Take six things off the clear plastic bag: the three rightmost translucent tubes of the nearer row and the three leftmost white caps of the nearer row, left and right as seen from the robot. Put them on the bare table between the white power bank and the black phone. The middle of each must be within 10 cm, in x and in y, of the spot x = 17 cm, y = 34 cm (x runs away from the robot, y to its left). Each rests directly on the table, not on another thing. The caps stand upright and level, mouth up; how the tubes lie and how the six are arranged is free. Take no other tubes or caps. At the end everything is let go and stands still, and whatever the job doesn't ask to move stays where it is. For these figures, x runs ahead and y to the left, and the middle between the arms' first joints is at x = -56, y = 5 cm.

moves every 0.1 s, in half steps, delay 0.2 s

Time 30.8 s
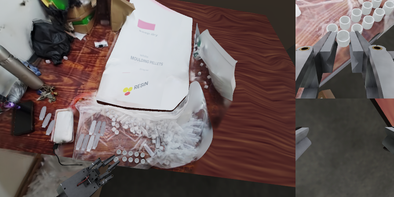C562 R591629203502596529573479565083e637584169 L480654256553568551570499429016e382565185

L498494504
hold
hold
hold
hold
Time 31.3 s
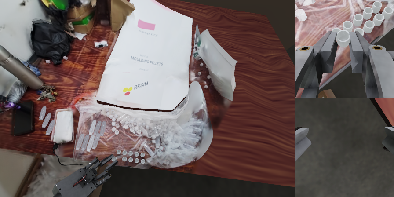C562 R591629203502596529573479565083e637584169 L479652256553568551570499429016e379562186

L485496507500494500500
L473492512500490500500
L440486523500480500500
L413482533500470500500
L391482538500464502500
L377484539500460502500
L371486538500460500500e442512496
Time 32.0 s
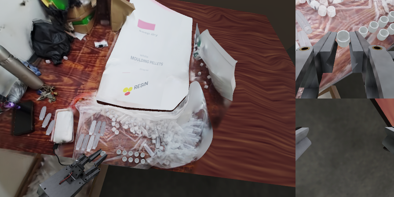C562 R591629203502596529573479565083e637584169 L461648263540568561584500446016e370562186

L369488534500460500500e444518492
L367496530500460500500
L369496528500462500500
L369498528500462502500
L369498528500462502500
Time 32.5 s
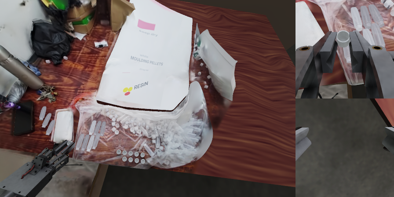C562 R591629203502596529573479565083e637584169 L427644272515568572598499480016e357564185

L376504527500466500500
L380508525500468500500e467518487
L400526520500478500500e471526486
L421544516500488500500
L449554512
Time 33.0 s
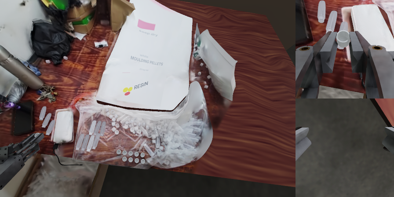C562 R591629203502596529573479565083e637584169 L396646278494568573600499509016e350566182

L473558510
L489550507
L496540504
L500528502
L500522502
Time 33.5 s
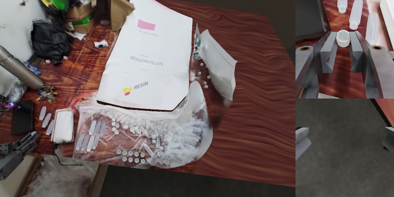C562 R591629203502596529573479565083e637584169 L388658281492568573599500512016e349571180

L500512500
L500504498
hold
hold
L500502500500500500516
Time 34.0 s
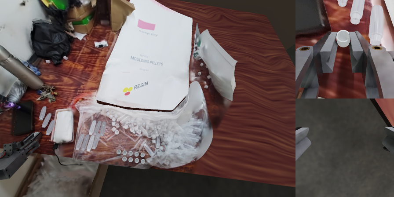C562 R591629203502596529573479565083e637584169 L388661282492568573599500512016e350574180

L498504500500500500516
L496490498500500500511
L496474494
L503450490
L509430487
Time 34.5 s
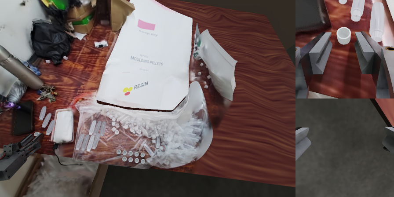C562 R590629203502596529573479565083e637584169 L388661281492568573599500511031e349573180

L554438476500514498500
L597456465500528498500
L615474463500534500500
L621484463500536500500
L625490461500538498500e520512504
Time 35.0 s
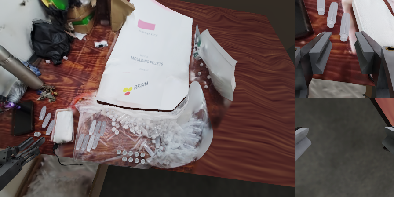C562 R590629203502596529573479565083e637584169 L402648274502568573600500498031e346567181

L625494459500538500500e524514502
L626500457500536498500
L628500458500538498500
L628502458500538500496
L628500458500538500500
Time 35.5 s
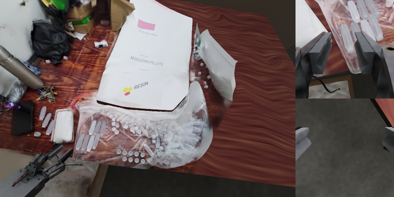C562 R590629203502596529573479565083e637584169 L435646264527568568593500463031e353567183

L630500458500538500500
L627502460500536498500
L613508463500528498500e562510501
L599514465498520500500
L570526477498510500500
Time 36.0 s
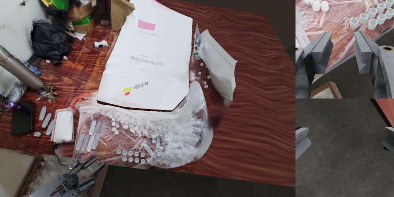C562 R590629203502596529573479565083e637584169 L468646253549568555575500434028e366566185

L547526492
L528524500
L520522504
L510512503
L504504498
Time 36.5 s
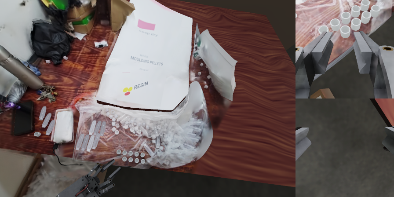C562 R590629203502596529573479565083e637584169 L482652251552568552570500429028e378569184

hold
hold
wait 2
L504506504
L507510509
L517520513
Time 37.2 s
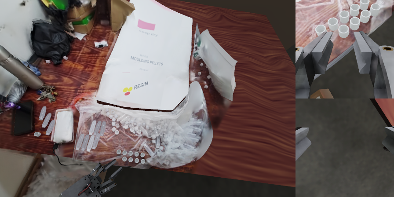C562 R590629203502596529573479565083e637584169 L483653251552568552570500429028e381570183

L525528520
L523524516
L517518511
L514512507
L512510505
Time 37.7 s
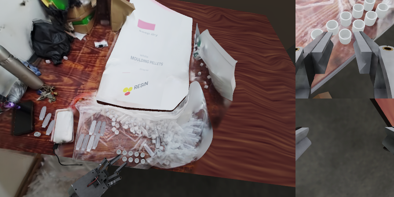C562 R590629203502596529573479565083e637584169 L487659256552568552570500429028e389572181

L506506502
L504502500
L502502500500500500484
L502500500500500500484
L500500500500500500491
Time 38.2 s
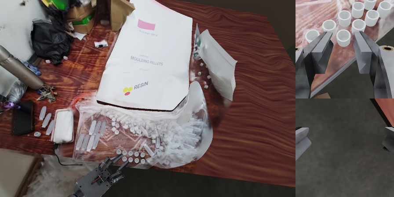C562 R590629203502596529573479565083e637584169 L489661256552568551570500429025e393573180

hold
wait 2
L498490500500500500506
L494482500
L486468499
L482454499
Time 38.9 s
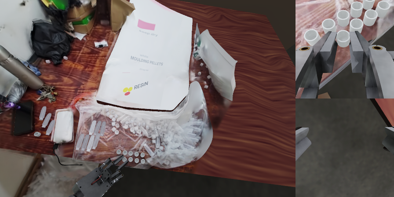C562 R590629203502596529573479565083e637584169 L489660256552568551570500429016e392572180

L486462501
L488472503
L494486502
L498494504
hold
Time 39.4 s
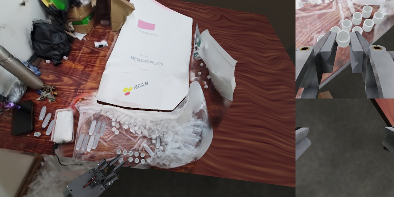C562 R590629203502596529573479565083e637584169 L486652255552568551570500429016e385567183

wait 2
L488496505500496500500
L475492512500490500500
L444486522500482500500
L420482528500474500500
L393484532502468500500
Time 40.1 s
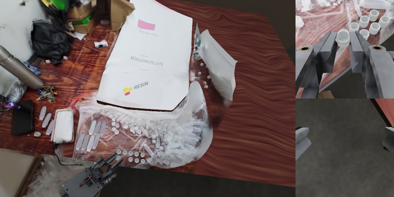C562 R590629203502596529573479565083e637584169 L480649258549568555575499434016e381567184

L379486531502464500500
L373490528500462502500
L372490524500464502500
L372494520500464500500e443520490
L370496520500464500500e447524488
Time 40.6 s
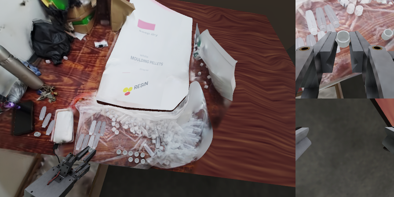C562 R590629203502596529573479565083e637584169 L453645265530568567591499459016e367568184

L370502516498464500500
L370502516500464502500
L378506517500468502500
L386512517500472502500
L410530517500482500500
